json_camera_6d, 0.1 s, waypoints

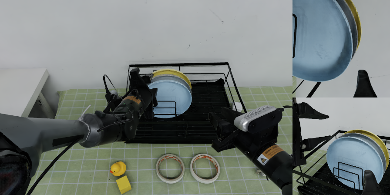R 174 41 506, -44 -52 73, 89 -31 33, 30. L 14 -40 615, 35 -48 81, -29 -87 -39, 40. Camera 669, -5 -67 -74
{"right": {"position": [0.174, 0.041, 0.506], "rotation": [-0.055, -0.799, -0.599, 0.894, -0.306, 0.327], "gripper": 0.030}, "left": {"position": [0.014, -0.040, 0.615], "rotation": [-0.893, 0.098, 0.440, -0.290, -0.873, -0.393], "gripper": 0.040}}

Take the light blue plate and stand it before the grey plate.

{"right": {"position": [0.175, 0.042, 0.507], "rotation": [-0.057, -0.800, -0.597, 0.894, -0.306, 0.326], "gripper": 0.030}, "left": {"position": [0.009, -0.032, 0.595], "rotation": [-0.893, 0.083, 0.442, -0.274, -0.879, -0.390], "gripper": 0.040}}
